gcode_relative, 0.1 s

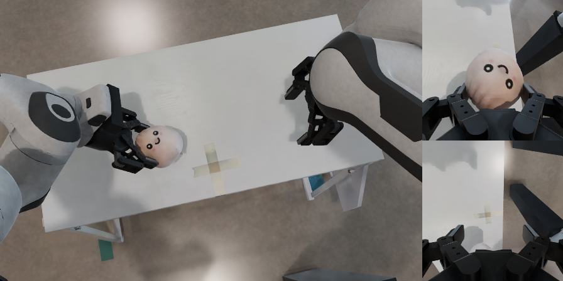R 402 -136 250, -12 36 -93, -99 4 15, 85. L 445 145 115, -23 -64 -73, -96 0 30, 73. Camera 201 65 1002, 25 -5 -97, -22 -98 0

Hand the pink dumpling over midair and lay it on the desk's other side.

T1 G91 G1 X8.2 Y17.9 Z-12.0 A2.9 B1.3 C0.0 S85.0
T2 G91 G1 X-1.8 Y-17.8 Z3.3 A0.0 B0.0 C0.0 S32.3
